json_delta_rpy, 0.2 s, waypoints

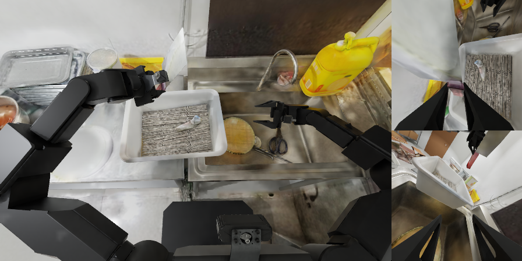R 488 -168 154, 10 99 -13, 74 1 67, 59. L 492 199 317, 55 -52 -66, -83 -23 -51, 29. Camera 128 90 750, 43 -1 -90, -1 -100 1

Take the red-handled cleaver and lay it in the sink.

{"right": {"position": {"x": -5.4, "y": 10.7, "z": -2.1}, "rotation": {"roll": 1.6, "pitch": 2.2, "yaw": 1.0}, "grip": 0.60}, "left": {"position": {"x": -2.3, "y": -23.5, "z": -1.6}, "rotation": {"roll": -2.3, "pitch": 0.2, "yaw": -2.0}, "grip": 0.00}}
